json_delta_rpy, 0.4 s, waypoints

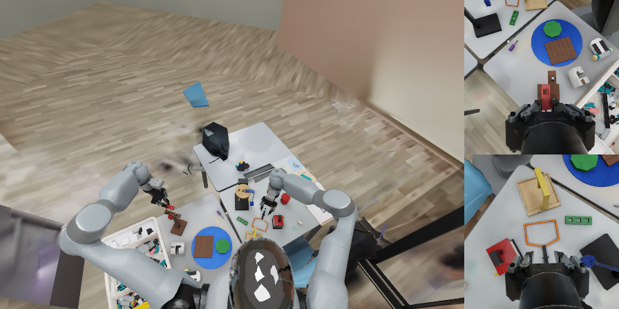R 503 -125 77, -20 13 -97, 47 88 2, 44. L 437 417 241, -6 -26 -96, -97 26 -1, 17. Camera -56 63 1292, 64 2 -77, 5 -100 1

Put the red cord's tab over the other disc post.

{"right": {"position": {"x": -11.0, "y": 1.0, "z": 34.0}, "rotation": {"roll": 4.8, "pitch": 5.8, "yaw": -26.3}, "grip": 0.46}, "left": {"position": {"x": 67.1, "y": -145.5, "z": 2.9}, "rotation": {"roll": -1.8, "pitch": -0.8, "yaw": -2.8}, "grip": 0.00}}
